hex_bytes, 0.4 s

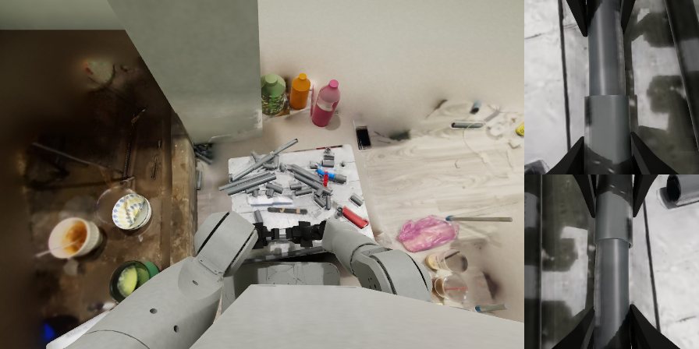R 99 1130 120, -63 78 -3, -5 0 100, 26. L 0 1130 116, 53 85 1, 2 0 -100, 33. Base. Camera 1155, -2 94 34, 100 2 0

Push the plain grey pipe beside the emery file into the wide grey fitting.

7F07E48167F57F9813FFF7FB80880E7FD803800FFF800800800
